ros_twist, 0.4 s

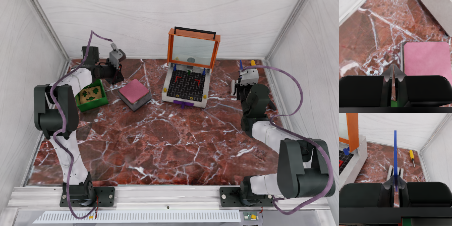R 425 -318 187, 99 -7 -12, -4 -96 29, 5. L 523 219 102, 55 -60 -58, -74 -67 -1, 0. Camera -120 2 857, 51 -1 -86, 0 -100 1

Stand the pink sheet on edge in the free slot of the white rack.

right_twist: {linear: {x: 0.118, y: -0.044, z: -0.079}, angular: {x: 0.45, y: 0.01, z: -0.38}}
right_gripper: {position: 0.000}
left_twist: {linear: {x: 0.001, y: 0.002, z: 0.003}, angular: {x: 0.00, y: 0.00, z: -0.01}}
left_gripper: {position: 0.000}
